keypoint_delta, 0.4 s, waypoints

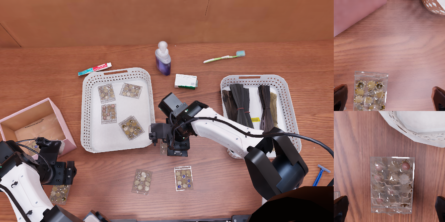R 19 836 271, -25 97 -2, -3 1 100, 83. L -335 799 161, 7 97 24, 100 -7 -4, 82. Camera 896, 0 91 42, 100 0 0

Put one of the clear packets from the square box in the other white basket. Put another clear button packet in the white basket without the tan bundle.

R500500500500500495500500504 L480524473505502491497500507
